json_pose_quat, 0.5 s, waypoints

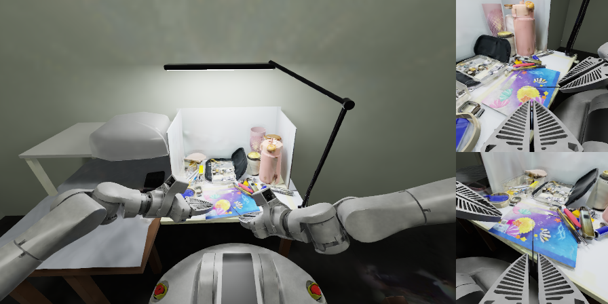R 331 -29 17, 61 43 -67, 57 -82 0, 15. L 357 96 49, 48 -67 -57, -81 -58 0, 3. Base. Camera -127 24 567, 86 1 -51, 0 -100 -1
{"right": {"position": [0.331, -0.029, 0.017], "rotation": [0.122, -0.871, -0.274, -0.390], "gripper": 0.015}, "left": {"position": [0.357, 0.096, 0.049], "rotation": [0.213, 0.786, -0.406, 0.414], "gripper": 0.003}, "base": [0.000, 0.000, 0.000]}

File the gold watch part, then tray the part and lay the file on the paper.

{"right": {"position": [0.329, -0.028, 0.016], "rotation": [0.124, -0.871, -0.273, -0.389], "gripper": 0.000}, "left": {"gripper": 0.000}}
